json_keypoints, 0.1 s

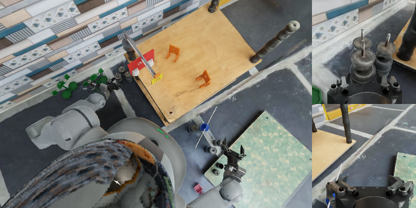R 427 -328 240, 79 23 -57, 26 -97 -2, 97. L 284 512 54, 74 25 -63, 34 -94 2, 58. Camera 128 8 1257, 16 14 -98, 67 -75 0
{"right": {"points": [332.5, -355.0, 307.8, 412.3, -271.5, 241.0, 442.7, -384.1, 238.5]}, "left": {"points": [195.5, 482.2, 130.0, 297.1, 475.2, 55.4, 270.5, 549.0, 53.5]}}

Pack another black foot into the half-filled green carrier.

{"left": {"points": [198.3, 475.1, 146.2, 283.5, 495.1, 61.8, 264.4, 527.9, 58.9]}}
